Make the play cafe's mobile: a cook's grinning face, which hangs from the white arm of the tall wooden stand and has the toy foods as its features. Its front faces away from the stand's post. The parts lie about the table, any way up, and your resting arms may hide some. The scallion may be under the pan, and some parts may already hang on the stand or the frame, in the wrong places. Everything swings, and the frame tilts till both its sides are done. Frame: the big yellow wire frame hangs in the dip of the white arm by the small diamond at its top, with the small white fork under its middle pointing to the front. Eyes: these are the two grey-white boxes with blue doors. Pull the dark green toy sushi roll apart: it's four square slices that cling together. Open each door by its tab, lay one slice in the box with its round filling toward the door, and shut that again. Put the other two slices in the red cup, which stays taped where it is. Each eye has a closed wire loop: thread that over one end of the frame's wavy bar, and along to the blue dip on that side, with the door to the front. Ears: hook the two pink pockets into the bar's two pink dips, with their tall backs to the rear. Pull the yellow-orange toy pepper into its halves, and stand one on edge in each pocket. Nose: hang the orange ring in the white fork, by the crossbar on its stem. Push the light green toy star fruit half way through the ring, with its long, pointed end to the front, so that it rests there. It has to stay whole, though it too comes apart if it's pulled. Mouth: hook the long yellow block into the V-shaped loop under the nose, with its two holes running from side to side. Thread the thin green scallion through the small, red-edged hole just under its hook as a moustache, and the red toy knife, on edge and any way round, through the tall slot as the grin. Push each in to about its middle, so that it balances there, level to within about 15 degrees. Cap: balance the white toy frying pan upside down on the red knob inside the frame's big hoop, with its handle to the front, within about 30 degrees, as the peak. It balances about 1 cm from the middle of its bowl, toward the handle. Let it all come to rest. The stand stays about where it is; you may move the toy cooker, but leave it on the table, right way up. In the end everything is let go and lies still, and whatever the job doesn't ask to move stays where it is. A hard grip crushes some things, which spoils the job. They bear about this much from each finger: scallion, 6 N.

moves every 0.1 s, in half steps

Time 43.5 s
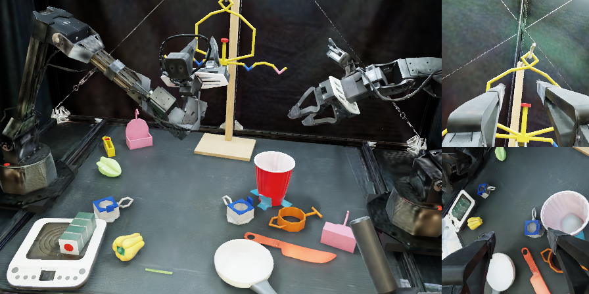C529 R545594453423556530561553558057 L494560491513433573593483468036

R497514499490530483493 L464426466492510486500
R496508498495520487500 L474448478495506491500
R497512495495520487500 L481462483497504495500
R499518494493526483500 L486468483498504497500
R498526485491532480492 L489474488
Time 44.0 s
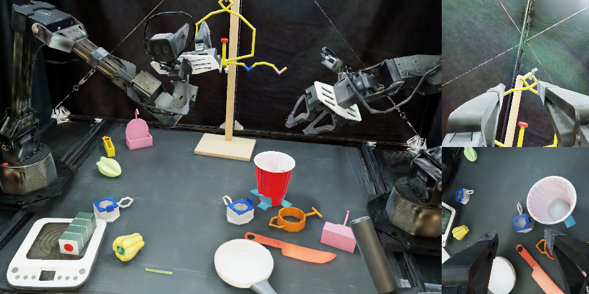C529 R545600452438568539578549539051 L490552486513435575590476464036

R500530484490534478492 L493484492
R499530482491536480491 L495490499
R501532481492536482495 L497492502
R501534481492536482493 L497492502
R501534481493538481495 L497492502
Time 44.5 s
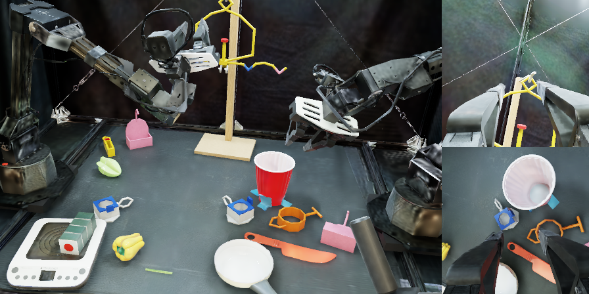C529 R546610449462579548592537511038 L490550485513435575590476463036

R502536480493538481493 L498494501
R501538478493538481495 L500496500
R502538480494540482493
R503538485494542482495
R503538482494540482494
